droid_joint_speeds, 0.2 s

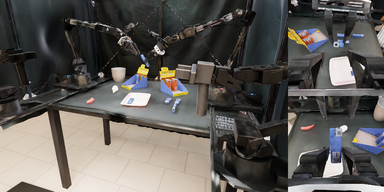R joints 0 -16 36 2 15 -1, -1 -36 228, -1 81 -58, 100 0 -2, 24. L joints 1 -16 28 3 24 -7, 4 28 273, 1 -81 -58, -100 -5 6, 46. Camera -979 -378 350, 89 33 -32, 35 -94 0

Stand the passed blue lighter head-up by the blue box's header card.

[0.01, -0.01, -0.01, -0.03, 0.01, 0.04, 1.00, 0.01, 0.00, 0.00, -0.02, 0.00, 0.02, 0.24]
